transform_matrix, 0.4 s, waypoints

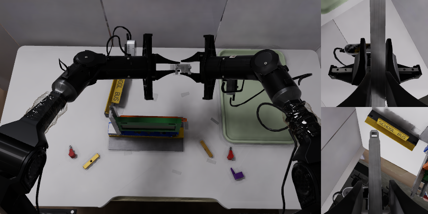R 413 -69 271, 32 75 -58, -86 -3 -50, 27. L 394 -34 306, 18 -95 -25, 86 3 50, 14. Camera 32 2 929, 37 0 -93, 2 -100 1
right matrix: 0.392 -0.863 0.319 0.413 -0.664 -0.025 0.747 -0.069 -0.637 -0.504 -0.583 0.271; gripper: 0.027
left matrix: 0.473 0.863 0.177 0.394 0.301 0.030 -0.953 -0.034 -0.828 0.505 -0.245 0.306; gripper: 0.014

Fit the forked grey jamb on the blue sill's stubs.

right matrix: 0.393 -0.861 0.322 0.419 -0.663 -0.023 0.748 -0.059 -0.636 -0.508 -0.581 0.259; gripper: 0.028
left gripper: 0.000
